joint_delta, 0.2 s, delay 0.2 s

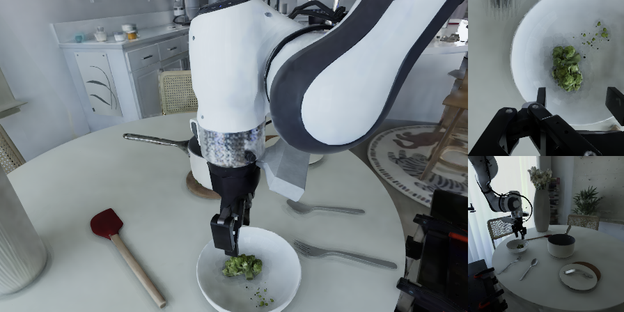R joints 6 17 19 -132 -13 146 17, 471 230 105, 0 -3 -100, -31 95 -3, 62. Camera 276 492 450, 52 -69 -50, -81 -59 -3

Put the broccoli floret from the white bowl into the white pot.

R487499506484515526473506
